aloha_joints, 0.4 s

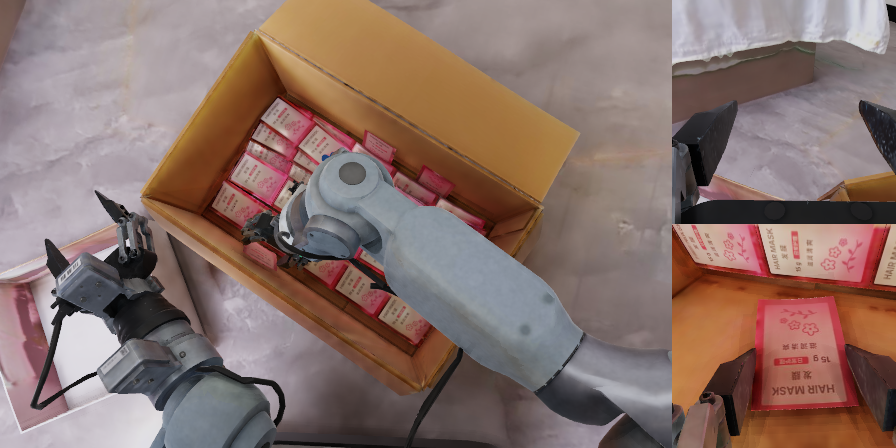R joints -35 84 -30 68 136 -19 61, 330 175 107, -17 51 -84, -51 -78 -37, 59. L joints 90 -73 -7 -116 -17 -2 -72, 359 344 329, 68 69 -25, 71 -70 1, 78. Camera 302 -1 871, 10 8 -99, 1 -100 -8
[1.577, -1.278, -0.130, -2.020, -0.289, -0.037, -1.253, 0.77, -0.611, 1.464, -0.527, 1.191, 2.376, -0.329, 1.063, 0.58]

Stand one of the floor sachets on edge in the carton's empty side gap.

[1.579, -1.275, -0.132, -2.022, -0.288, -0.035, -1.255, 0.77, -0.620, 1.483, -0.618, 1.162, 2.280, -0.196, 0.985, 0.57]
